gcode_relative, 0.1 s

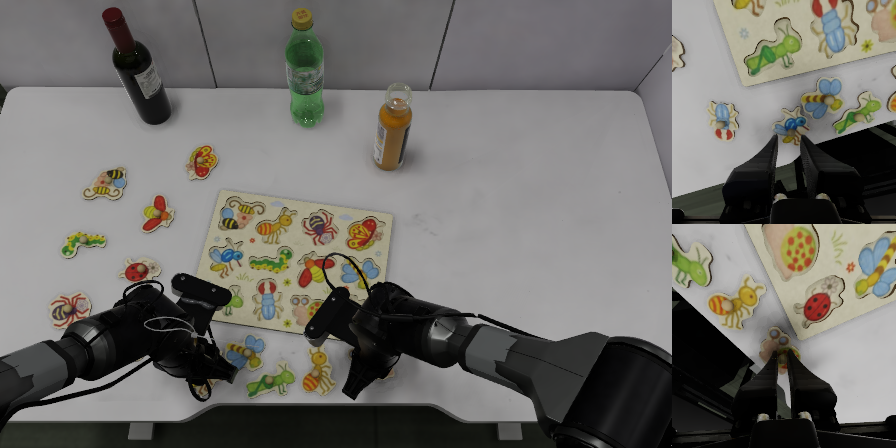R 185 -64 37, 0 -1 -100, 83 -56 1, 11. L 170 191 45, -1 2 -100, -35 -94 -1, 28. Camera 9 -3 847, 44 0 -90, 1 -100 1

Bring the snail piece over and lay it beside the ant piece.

T1 G91 G1 X0.2 Y-0.1 Z-2.7 A0.0 B0.0 C0.0 S0.0
T2 G91 G1 X0.0 Y0.0 Z0.0 A0.0 B0.0 C0.0 S27.5
